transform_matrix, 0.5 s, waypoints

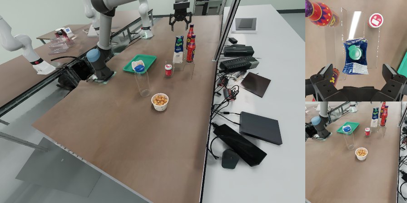R 677 265 341, 0 0 -100, -96 -27 0, 85. Camera 884 -616 622, -34 55 -76, 91 39 -12
matrix: 0.267 -0.964 0.002 0.677 -0.964 -0.267 -0.001 0.265 0.002 -0.002 -1.000 0.341; gripper: 0.085

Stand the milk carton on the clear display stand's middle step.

matrix: 0.281 -0.960 -0.002 0.677 -0.960 -0.281 -0.001 0.267 0.001 0.002 -1.000 0.338
